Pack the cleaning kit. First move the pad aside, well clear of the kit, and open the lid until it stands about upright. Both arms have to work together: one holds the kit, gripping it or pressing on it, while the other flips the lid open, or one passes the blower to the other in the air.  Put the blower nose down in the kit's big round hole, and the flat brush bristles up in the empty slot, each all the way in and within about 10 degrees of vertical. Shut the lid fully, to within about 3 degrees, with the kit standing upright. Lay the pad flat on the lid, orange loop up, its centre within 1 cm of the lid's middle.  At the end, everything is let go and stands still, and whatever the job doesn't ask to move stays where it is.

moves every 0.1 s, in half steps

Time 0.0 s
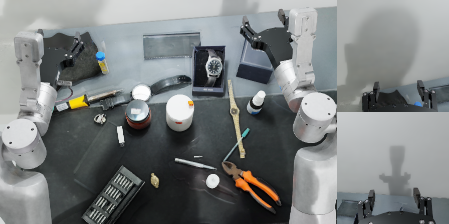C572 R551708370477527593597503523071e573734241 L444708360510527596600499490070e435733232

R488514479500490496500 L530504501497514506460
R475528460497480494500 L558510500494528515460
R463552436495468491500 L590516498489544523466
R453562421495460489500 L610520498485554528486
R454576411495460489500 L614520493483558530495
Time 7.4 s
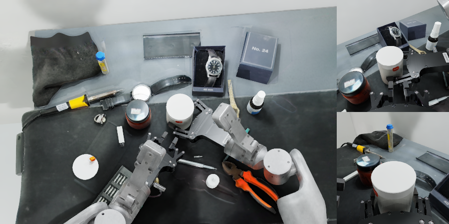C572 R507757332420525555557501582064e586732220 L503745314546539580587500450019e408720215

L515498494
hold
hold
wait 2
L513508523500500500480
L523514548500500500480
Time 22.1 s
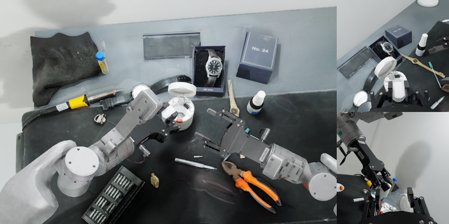C572 R519721315410485542544459580049e626701231 L502729325563550559569499427020e399707238

R496498498
hold
hold
L520502518
L538506536
L538524534
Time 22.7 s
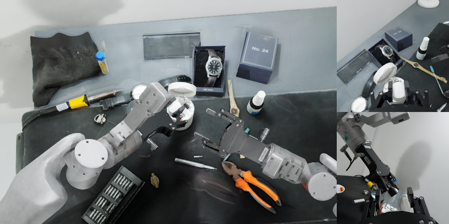C572 R519721315410485542544460580049e626701231 L506730329563550559569499427020e403709242

L529544525
L515554510
L506550501
L500548498
L500544496
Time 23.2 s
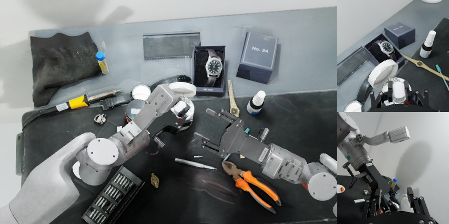C572 R519721315410485542544460580049e626701231 L509741332563550559569499427020e406712243

L502526496
L502512498
hold
hold
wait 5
L500500500500498502516
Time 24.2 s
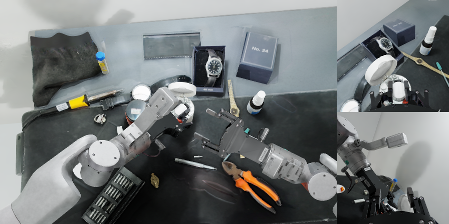C572 R519721315410485542544460580049e626701231 L509743331563550559569499428021e406713242

L498498500500498502516
L500498498500500500512
hold
L487474489
L477448478
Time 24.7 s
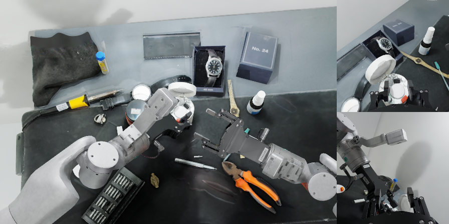C572 R519721315410485542544460580049e626701231 L508740329563551559569499428034e404711242

L463450478508516515500
L457468477513534529500
L456492489516544538500
L463508494517546542500
L464516498519546542500
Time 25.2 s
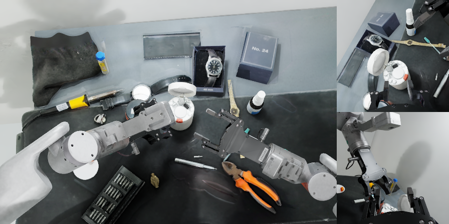C572 R519721315410485542544460580049e626701231 L499737324564563543537524410034e395696246

L466514498519548542500
L466516498517548542500
L466514500517546542500
L466514498517546540500
L469512495517548540500
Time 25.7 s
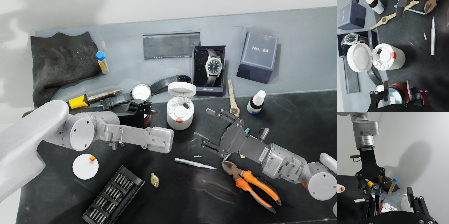C572 R519721315410485542544460580049e626701231 L491742322554579528488541410034e394685253

L470514497519548540500
L472514497519548540500
L471514495517548540500
L471514495517550540500e515480528
L471514495517550540500
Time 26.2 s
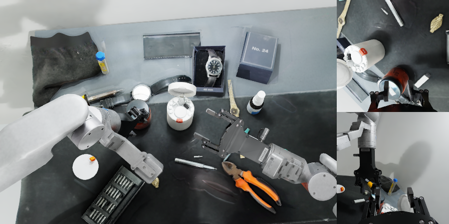C572 R519721315410485542544460580049e626701231 L482747320530593522431537438034e397677261

L471516495517548540500
L471514495517548540500
L473514491517548540500
L475514493516548538500e517460526
L477516491514548539500e519456526
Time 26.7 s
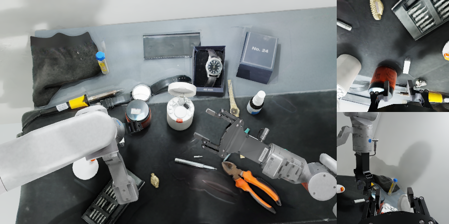C572 R519721315410485542544460580049e626701231 L474751319505596529403512479034e401671266

L479510496512538533500
L485508494509528523500
L494504497505514511500
L500502496e505484506
Le502484504
